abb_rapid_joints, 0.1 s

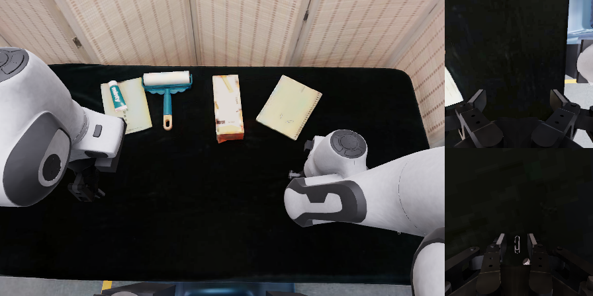R joints -15 12 14 -157 -13 167 -24, 388 -240 20, -1 -1 -100, -17 -99 1, 30. L joints -1 -40 1 -154 1 111 45, 317 255 289, -6 1 -100, -100 0 6, 85. Camera 152 -9 867, 38 3 -92, 7 -100 -1
T_ROB_R: MoveAbsJ [-15.4,11.7,13.6,-156.6,-13.5,167.0,-23.8], vmax, fine, tool0;
T_ROB_R: g_MoveTo 29.7;
T_ROB_L: MoveAbsJ [-0.5,-39.7,0.7,-154.5,0.8,111.3,45.0], vmax, fine, tool0;
T_ROB_L: g_MoveTo 84.9;

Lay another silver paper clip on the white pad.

T_ROB_R: MoveAbsJ [-15.3,11.4,13.2,-158.2,-13.9,169.1,-23.5], vmax, fine, tool0;
T_ROB_R: g_MoveTo 30.1;
